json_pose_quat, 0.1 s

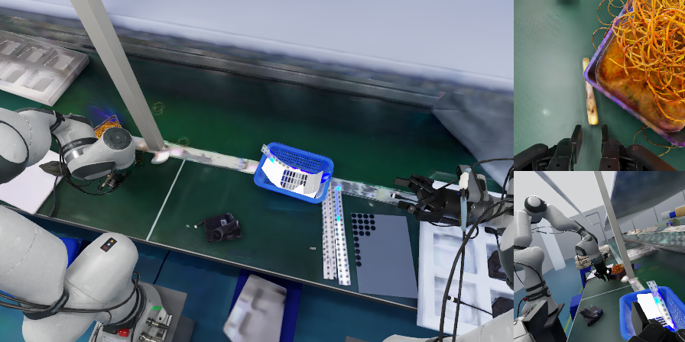R 430 -283 274, 0 100 0, 94 0 -34, 89. L 389 588 26, 6 35 -93, 98 -18 0, 25. Camera -25 -12 1076, 47 12 -88, 24 -97 0
{"right": {"position": [0.430, -0.283, 0.274], "rotation": [0.581, -0.577, -0.406, -0.405], "gripper": 0.089}, "left": {"position": [0.389, 0.588, 0.026], "rotation": [0.118, -0.756, -0.629, -0.139], "gripper": 0.025}}

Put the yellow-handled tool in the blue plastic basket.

{"right": {"rotation": [0.582, -0.577, -0.406, -0.405]}, "left": {"position": [0.390, 0.597, 0.022], "rotation": [0.123, -0.755, -0.627, -0.146]}}
